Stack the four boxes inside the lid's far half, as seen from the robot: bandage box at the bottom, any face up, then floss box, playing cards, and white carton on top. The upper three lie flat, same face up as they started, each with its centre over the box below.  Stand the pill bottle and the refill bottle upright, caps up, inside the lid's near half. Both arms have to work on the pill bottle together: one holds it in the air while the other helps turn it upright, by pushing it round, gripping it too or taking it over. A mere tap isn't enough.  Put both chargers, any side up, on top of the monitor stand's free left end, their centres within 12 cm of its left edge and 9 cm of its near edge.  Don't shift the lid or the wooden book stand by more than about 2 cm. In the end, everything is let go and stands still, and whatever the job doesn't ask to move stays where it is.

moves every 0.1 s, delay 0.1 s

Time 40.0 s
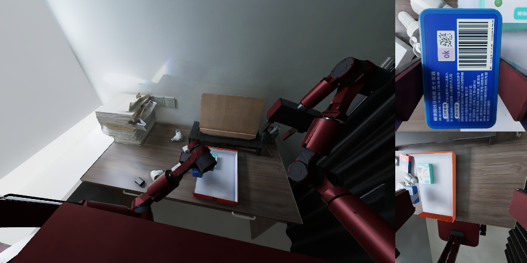C542 R584602355477596515595526480092e587597304 L506662354506595530598501478055e449637296 E510542

L537495539e511461542
L528495533499499500500e509463535
L519495527498499500500e508468527
L511495516e504481515
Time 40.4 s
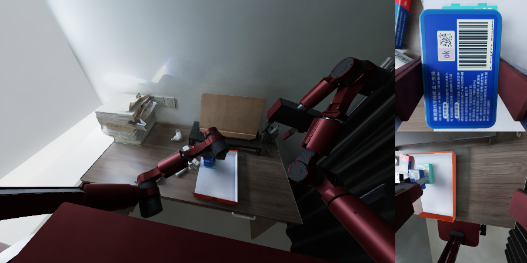C542 R584602355477596515595526480092e587597304 L520662369506596528597500477055e453624312 E510542

L504497507e502492506
hold
hold
hold
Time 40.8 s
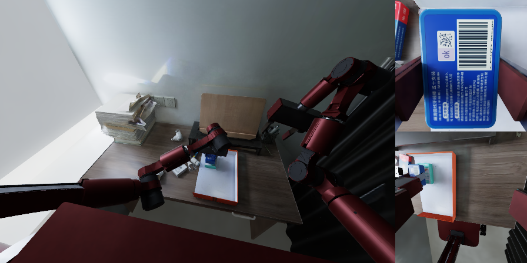C542 R584602355477596515595526480092e587597304 L522661372506596528597500478055e454619315 E510542

hold
L501505500500499499500
L502511500
L501510500
L500507500
L500506500
